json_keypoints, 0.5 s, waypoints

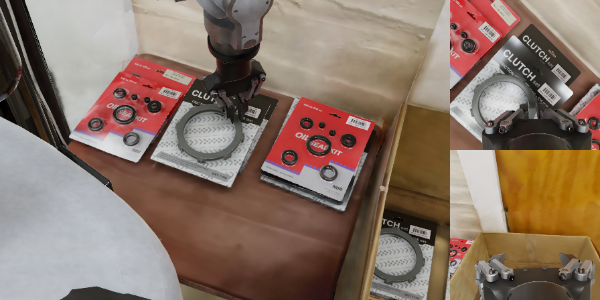R 417 -441 323, 76 32 -57, 39 -92 0, 90. L 449 97 51, 10 3 -99, 86 -50 7, 13. Camera -19 -247 731, 48 37 -80, 62 -79 0
{"right": {"points": [325.9, -479.9, 391.3, 394.9, -390.5, 323.1, 438.1, -491.4, 322.7]}, "left": {"points": [436.7, 93.6, 170.7, 462.9, 88.6, 52.6, 434.5, 105.0, 50.1]}}

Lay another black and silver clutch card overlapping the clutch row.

{"left": {"points": [434.6, 94.5, 150.8, 466.3, 85.2, 33.0, 425.5, 109.1, 29.7]}}
